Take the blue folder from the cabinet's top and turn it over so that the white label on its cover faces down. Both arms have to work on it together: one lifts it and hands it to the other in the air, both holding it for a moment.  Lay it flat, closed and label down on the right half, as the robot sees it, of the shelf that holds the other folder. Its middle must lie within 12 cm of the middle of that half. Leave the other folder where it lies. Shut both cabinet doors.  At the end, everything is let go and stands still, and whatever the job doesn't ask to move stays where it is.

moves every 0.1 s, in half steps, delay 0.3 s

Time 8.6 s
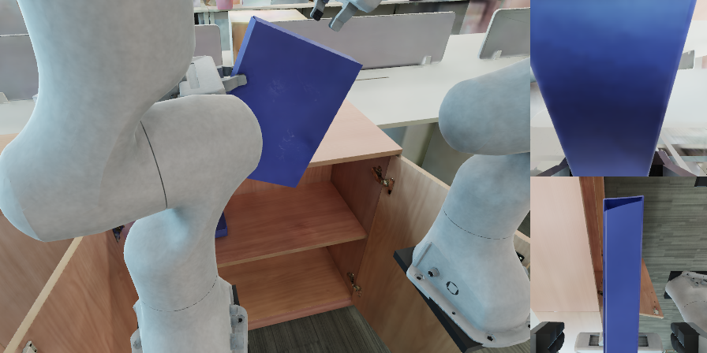C536 R524532414450586488524500403078e591477308 L487552405596488524476501597035e465464326

hold
hold
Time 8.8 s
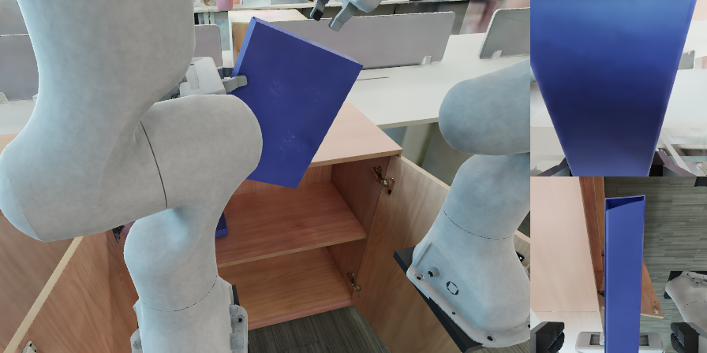C536 R524532414450586488524500403078e591477308 L488552405596488524476501597035e465464326

hold
R487522496
R473544492498500499500
R464562489
R460572488
R463564493
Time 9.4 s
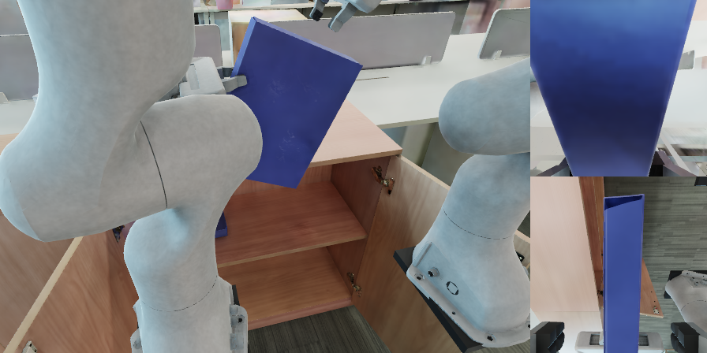C536 R523532413450586487524500403078e591477308 L487552405596488524476501597035e465464326

R470554497
R476536503498498499494
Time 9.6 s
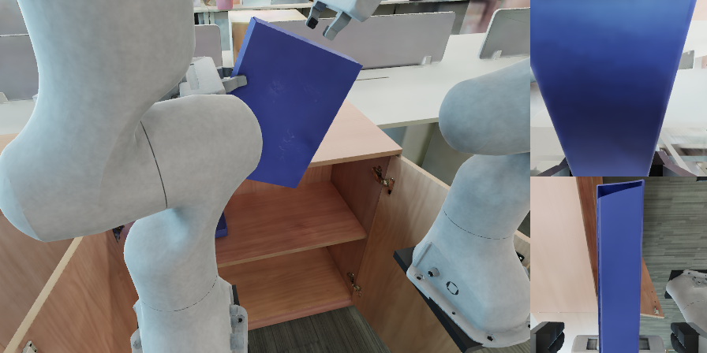C536 R521536412450586488523499403078e591477307 L487552405596488524476501597035e465464326

R481526509497498501494
R484518510497496501495
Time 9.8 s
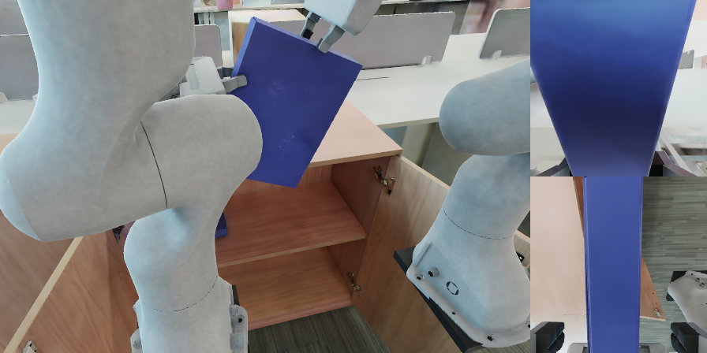C536 R518541410450586488523500403078e591478307 L487552405596488524476500597035e465464326

R484516512
R484516510497496501490
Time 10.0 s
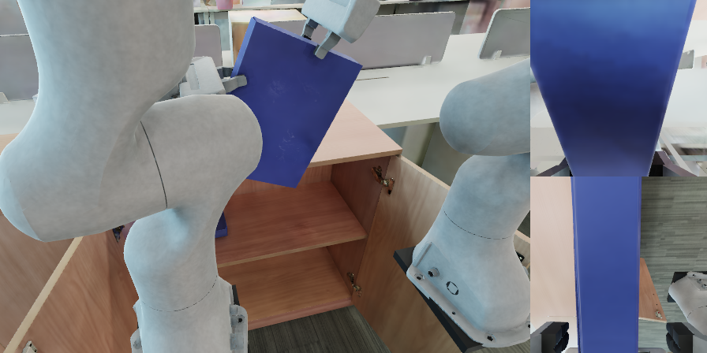C536 R518543410450586489523500403070e591478307 L487552405596488524476500597035e465464326

R484518510
R484518510497496501490
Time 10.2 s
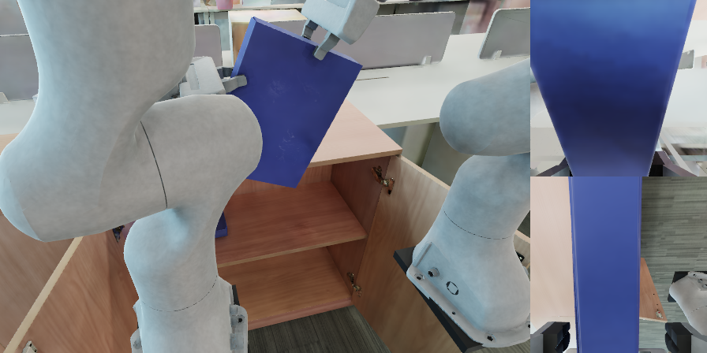C536 R518543410450586489522500403066e591478307 L487552405596488524476500597035e465464326

R484518510
R484518510498496499460
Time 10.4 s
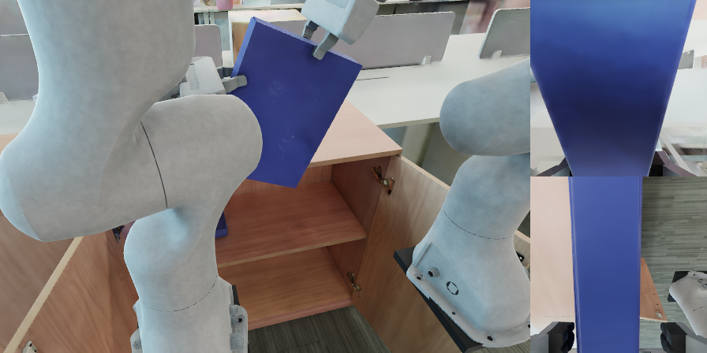C536 R517543410450586489522500402059e591478307 L487552405596488524476500597035e465464326

R483518507498494499460
R482520503496494499464 L498502508
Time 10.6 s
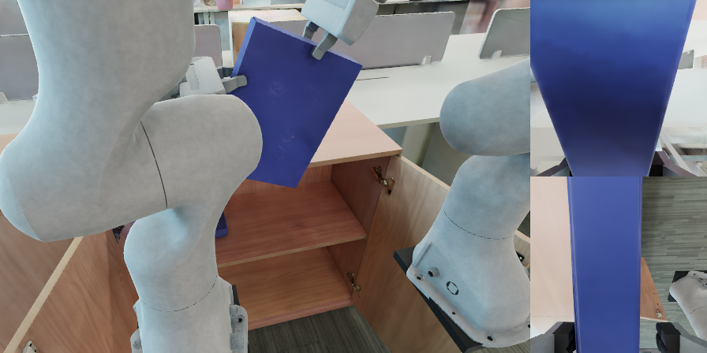C536 R517543410450586489522500402053e591477307 L487552405596488524476500597035e465464326

R483518501496494499466 L498500508
R483518501496494499466 L498500508
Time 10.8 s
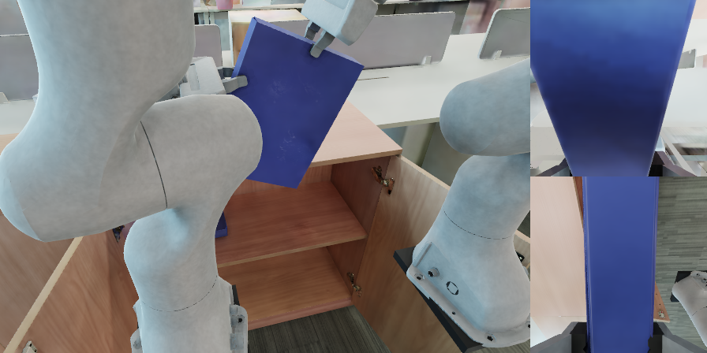C536 R517543411450586490521501402036e591477308 L488552404596487523477500597035e465464326

R483518501496494499466 L498500508
R483518501496494499490 L498500508
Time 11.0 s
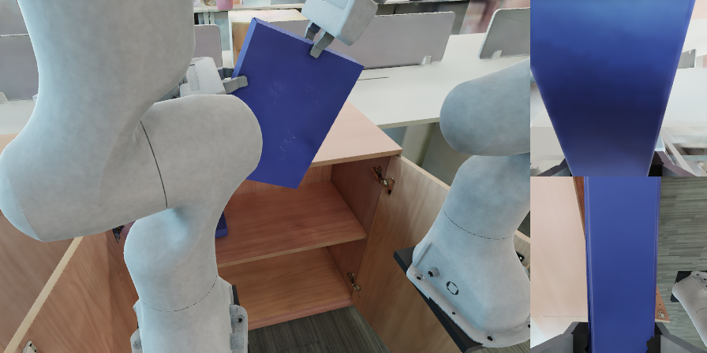C536 R517543411450586490521501402035e591477308 L488552404596487523477500597035e465464326

R483518501496494499490 L498500508
R485514500496494499490 L500498506
R486510498496494499490 L500494506
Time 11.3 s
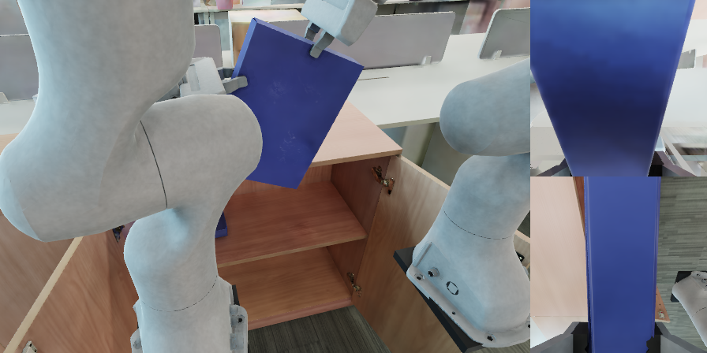C536 R517544411450586490521501402035e591477308 L488552404596487523477500597035e465464326

R488508498496496499490 L500492506
R489508496 L503492505
